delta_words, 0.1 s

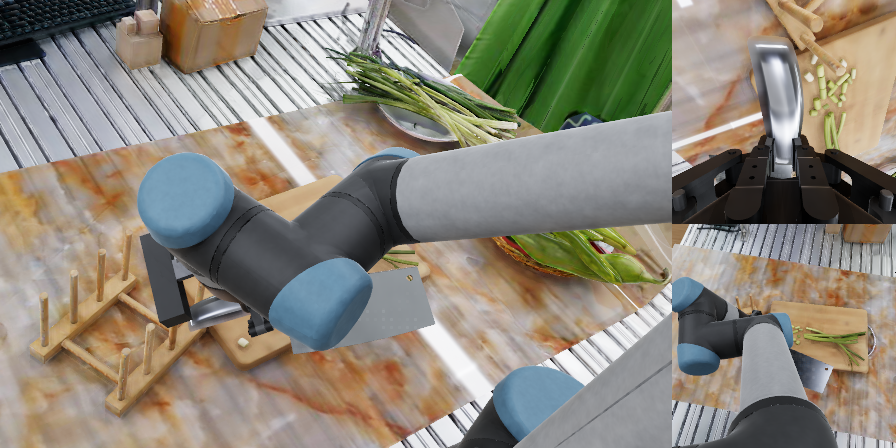R 69 669 556, 33 85 40, -37 -28 89, 13. Camera 803, 16 69 71, 97 -23 0

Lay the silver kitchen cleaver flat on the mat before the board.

R right 60 down 40 near 33 tipnear 15 ccw 14 close 13
